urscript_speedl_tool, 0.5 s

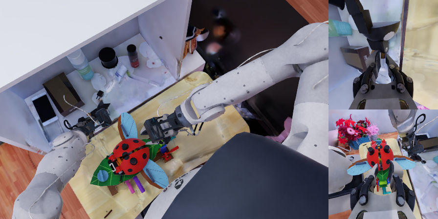R -61 902 177, -79 50 -36, -41 0 91, 27. L -308 1105 289, 6 80 60, 45 51 -73, 12. Camera 1150, 0 95 30, 100 0 0

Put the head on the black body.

speedl(in_tool([0.000, 0.000, 0.000, 0.00, 0.00, 0.00]), a=5) # right
rq_move(199) # right
speedl(in_tool([-0.071, 0.022, -0.192, 0.12, -0.44, -0.35]), a=5) # left
rq_move(255) # left
